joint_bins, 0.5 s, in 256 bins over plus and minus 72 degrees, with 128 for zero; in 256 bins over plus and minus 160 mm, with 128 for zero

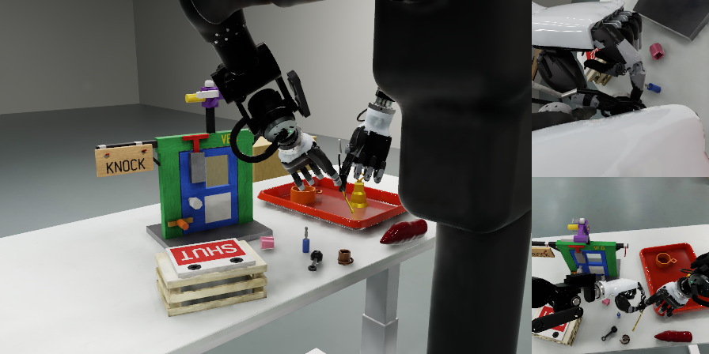R joints 93 -29 -33 106 25 -25 -23, 294 -66 138, 0 86 -51, 48 -45 -76, 54, tips -28 97 193, -35 176 214, -42 112 160, -63 117 152, -84 123 145. L joints -83 10 35 -86 41 23 -6, 302 -60 134, -52 -61 -60, 80 -59 -10, 20, tips 22 121 188, 24 178 198, 32 129 148, 54 134 141, 75 138 136. Camera -334 658 391, 74 -62 -25, -64 -77 0

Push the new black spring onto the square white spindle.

132 115 123 134 122 135 129 163 128 128 128 128 128 128 128 128 128 128 128 128 128 128 128 128 128 128 128 128 128 128 0 128 128 128 128 128 128 128 128 128 128 128 128 128 128 128
